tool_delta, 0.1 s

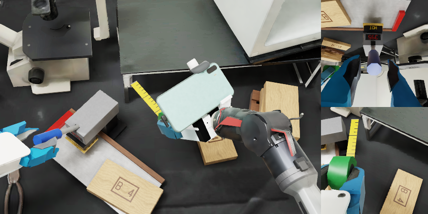R 66 718 396, -42 74 53, 78 0 62, 31. L -214 713 345, 43 67 61, -81 0 58, 40. Camera 918, 5 85 52, 100 -6 0

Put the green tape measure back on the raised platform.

R548560514481504520494 L500500500500500500502
